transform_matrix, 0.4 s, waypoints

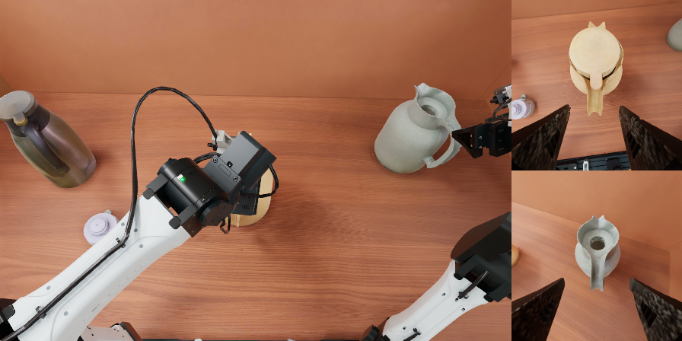R 440 -486 270, 68 28 -68, 38 -93 -1, 93. L 284 41 273, 52 -7 -85, -14 -99 -1, 64. Camera 0 7 840, 50 -2 -87, 0 -100 2
right matrix: 0.628 0.378 0.680 0.440 0.251 -0.926 0.282 -0.486 0.736 -0.007 -0.677 0.270; gripper: 0.093
left matrix: 0.840 -0.142 0.523 0.284 -0.124 -0.990 -0.069 0.041 0.528 -0.007 -0.849 0.273; gripper: 0.064

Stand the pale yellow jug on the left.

right matrix: 0.630 0.376 0.679 0.440 0.253 -0.927 0.278 -0.486 0.734 -0.004 -0.679 0.270; gripper: 0.094
left matrix: 0.836 -0.154 0.527 0.320 -0.131 -0.988 -0.079 0.036 0.533 -0.003 -0.846 0.200
